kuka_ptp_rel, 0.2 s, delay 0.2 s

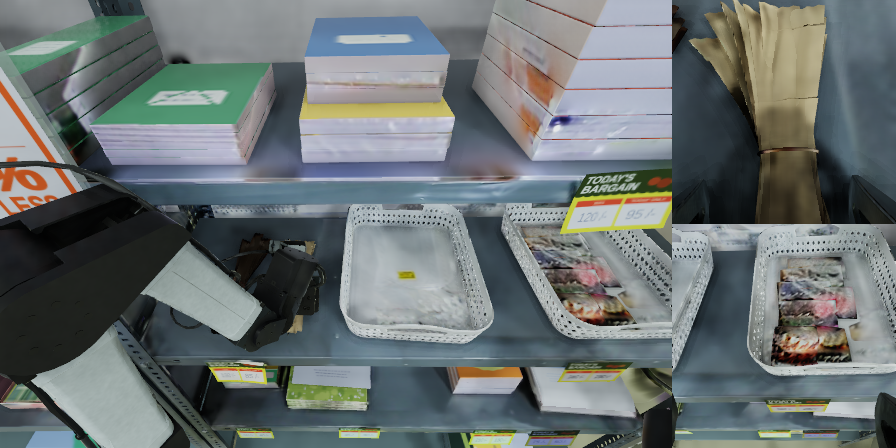R joints 53 7 53 -91 41 36, 105 -355 229, 84 3 -54, 1 -100 -4, 98. L joints -35 96 24 28 -27 -21, 326 178 14, 79 1 -62, -2 -100 -3, 69. Camera -87 74 557, 74 2 -67, 1 -100 -2

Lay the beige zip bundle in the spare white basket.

L: PTP_REL {A1 0.07, A2 0.25, A3 0.01, A4 0.24, A5 0.04, A6 0.04}
L: GRIP(69.0)
